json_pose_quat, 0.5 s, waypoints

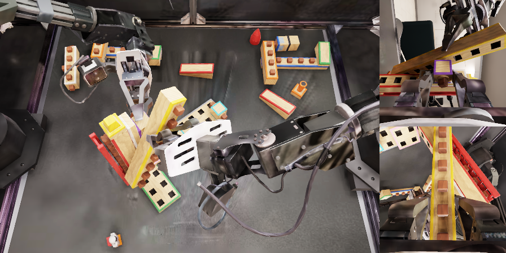R -51 59 238, 33 71 -62, -55 68 48, 31. L -15 97 224, -99 -15 1, 1 1 100, 31. Camera -254 2 729, 41 0 -91, 1 -100 0
{"right": {"position": [-0.051, 0.059, 0.238], "rotation": [0.272, -0.211, 0.875, 0.339], "gripper": 0.031}, "left": {"position": [-0.015, 0.097, 0.224], "rotation": [0.540, 0.532, -0.459, -0.462], "gripper": 0.031}}

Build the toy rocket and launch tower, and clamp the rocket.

{"right": {"position": [-0.019, 0.064, 0.240], "rotation": [0.289, -0.191, 0.877, 0.332], "gripper": 0.000}, "left": {"position": [-0.028, 0.095, 0.224], "rotation": [0.536, 0.525, -0.467, -0.468], "gripper": 0.000}}
